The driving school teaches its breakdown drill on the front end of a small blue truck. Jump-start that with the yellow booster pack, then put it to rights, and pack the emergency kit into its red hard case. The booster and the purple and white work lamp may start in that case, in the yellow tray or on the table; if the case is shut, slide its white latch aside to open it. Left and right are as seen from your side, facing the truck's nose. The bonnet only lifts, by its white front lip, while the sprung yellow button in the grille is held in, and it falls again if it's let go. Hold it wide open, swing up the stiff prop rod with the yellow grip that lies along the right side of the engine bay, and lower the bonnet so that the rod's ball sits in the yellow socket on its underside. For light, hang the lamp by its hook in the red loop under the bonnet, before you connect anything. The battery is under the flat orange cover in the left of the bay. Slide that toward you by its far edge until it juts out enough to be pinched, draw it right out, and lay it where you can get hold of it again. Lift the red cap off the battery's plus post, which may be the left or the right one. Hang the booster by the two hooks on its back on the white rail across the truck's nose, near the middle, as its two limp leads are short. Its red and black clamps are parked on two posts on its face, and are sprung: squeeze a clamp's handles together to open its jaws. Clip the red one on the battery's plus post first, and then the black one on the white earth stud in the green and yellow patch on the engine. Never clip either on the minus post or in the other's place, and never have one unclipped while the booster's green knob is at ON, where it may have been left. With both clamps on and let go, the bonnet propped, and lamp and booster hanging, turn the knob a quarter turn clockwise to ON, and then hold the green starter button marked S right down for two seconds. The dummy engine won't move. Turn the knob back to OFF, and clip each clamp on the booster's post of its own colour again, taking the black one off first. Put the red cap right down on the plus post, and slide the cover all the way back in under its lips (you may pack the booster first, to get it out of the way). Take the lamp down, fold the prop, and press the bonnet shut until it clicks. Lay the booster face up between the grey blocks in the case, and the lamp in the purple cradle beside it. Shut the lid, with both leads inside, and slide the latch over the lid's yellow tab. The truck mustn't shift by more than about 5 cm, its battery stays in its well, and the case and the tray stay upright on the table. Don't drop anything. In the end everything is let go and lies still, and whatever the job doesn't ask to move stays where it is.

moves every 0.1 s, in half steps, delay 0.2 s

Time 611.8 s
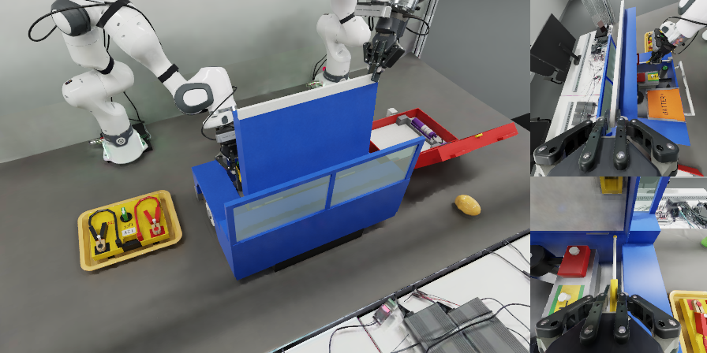C545 R478714460522582447409498459016e370603531 L571632473471583452453531583015e578604622

R493430520471500482490 L502502506
R491434521475500486490 L502502506
R493444520483500489490 L502502506
R493452518487500491490 L502502506
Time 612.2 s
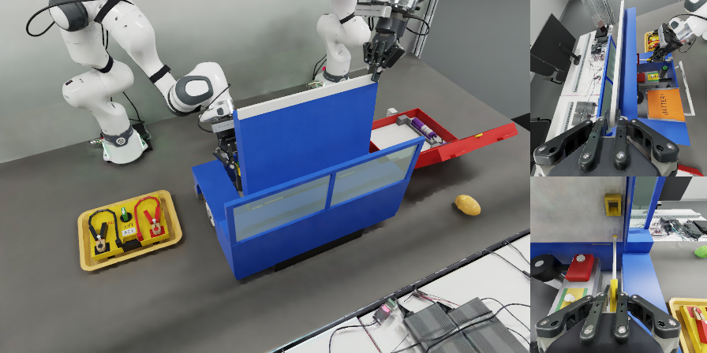C545 R478709461527572437409499459016e368602535 L571632473471583452453531583015e578604622

R493456517489500493490 L502502506
R495458516489500493490 L502502506
R495460516489500493490 L502502506
R495460516489500493490 L502502506
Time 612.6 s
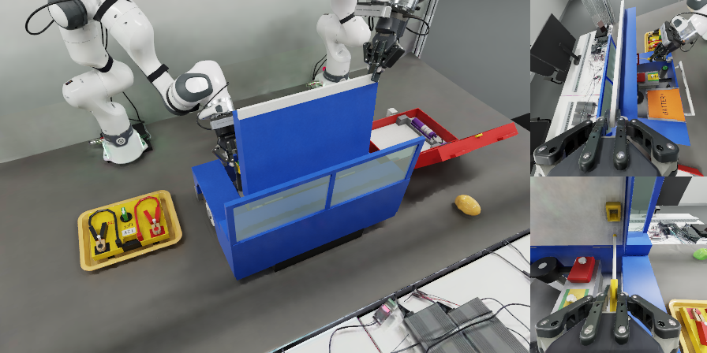C545 R478708462528570435409499459016e367602536 L571632473471583452453531583015e578604622

R495464514492500495490 L502502506
R495468512494500494490 L502502506
R497472512494500494490 L502502506
R497472512494500494490 L502502506
